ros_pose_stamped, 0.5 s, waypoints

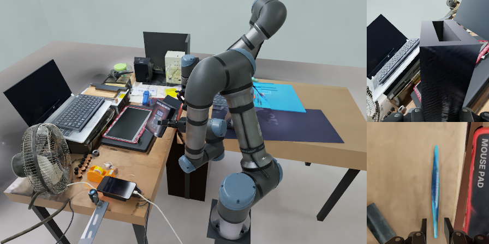R 306 -360 33, -1 0 -100, 99 13 -1, 26. L 370 -40 149, 92 -26 -30, -39 -65 -65, 34. Camera 73 807 899, 17 -75 -64, -98 -22 0
right_pose: {position: {x: 0.3056, y: -0.3596, z: 0.0328}, orientation: {x: -0.658, y: -0.753, z: 0.003, w: 0.004}}
right_gripper: {position: 0.0262}
left_pose: {position: {x: 0.3697, y: -0.0402, z: 0.1489}, orientation: {x: -0.702, y: 0.394, z: -0.576, w: 0.140}}
left_gripper: {position: 0.0344}

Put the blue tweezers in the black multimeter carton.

right_pose: {position: {x: 0.3064, y: -0.3593, z: 0.0121}, orientation: {x: -0.655, y: -0.756, z: 0.002, w: -0.002}}
right_gripper: {position: 0.0256}
left_pose: {position: {x: 0.3698, y: -0.0402, z: 0.1490}, orientation: {x: -0.702, y: 0.394, z: -0.576, w: 0.140}}
left_gripper: {position: 0.0149}
